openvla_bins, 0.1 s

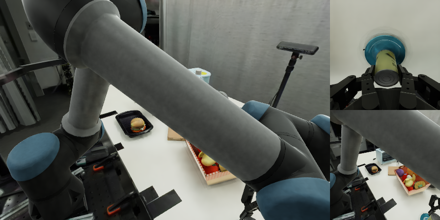R 214 288 394, -32 87 37, 28 46 -84, 40. Camera 518, 0 -87 -49

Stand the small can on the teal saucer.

128 128 128 128 128 128 20
